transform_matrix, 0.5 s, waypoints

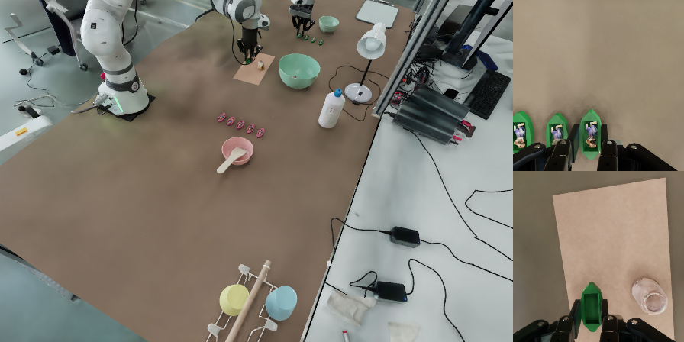R 295 8 38, 0 0 -100, 100 2 0, 25. L 424 417 22, 0 -1 -100, -100 -3 0, 25. Camera 861 -1142 883, -21 53 -82, 89 45 6
right matrix: -0.024 1.000 0.003 0.295 1.000 0.024 -0.003 0.008 -0.003 0.003 -1.000 0.038; gripper: 0.025
left matrix: 0.028 -1.000 -0.004 0.424 -1.000 -0.028 -0.009 0.417 0.009 0.005 -1.000 0.022; gripper: 0.025

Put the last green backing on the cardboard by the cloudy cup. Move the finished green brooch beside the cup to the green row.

right matrix: -0.022 1.000 -0.003 0.302 1.000 0.022 0.000 0.016 0.000 -0.003 -1.000 0.022; gripper: 0.000
left matrix: 0.025 -1.000 -0.004 0.416 -1.000 -0.025 0.002 0.421 -0.002 0.004 -1.000 0.019; gripper: 0.000
